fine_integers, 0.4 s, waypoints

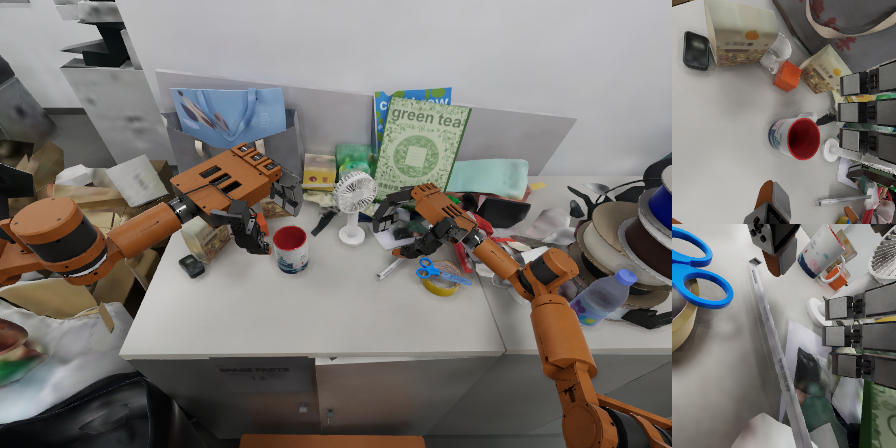R 609 -151 53, -32 50 -81, -94 -4 34, 66, tips -132 -48 136, -169 -123 131, -145 -151 130, -124 -178 107. L 533 146 171, -11 3 -99, 99 11 -10, 92, tips -133 47 138, -184 152 124, -160 181 123, -132 205 111. Base. Head 0 46. Camera 85 1 664, 69 0 -72, 1 -100 1
60914,-15071,5282,-19827,20856,9218,6648,-13188,-4772,13591,-16886,-12268,13140,-14456,-15088,12958,-12421,-17756,10728,53328,14571,17075,-20276,-22640,738,9225,-13287,4683,13801,-18448,15214,12382,-15954,18113,12278,-13160,20517,11132,0,0,0,2,8031

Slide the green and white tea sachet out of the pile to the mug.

60508,-14949,5113,-19802,20982,9193,6590,-13187,-4775,13589,-16865,-12253,13145,-14394,-15038,12967,-12490,-17799,10647,53309,14564,17062,-20275,-22646,764,9208,-13268,4655,13824,-18467,15229,12369,-15972,18129,12272,-13224,20577,11090,-1,1,-2,3,8020
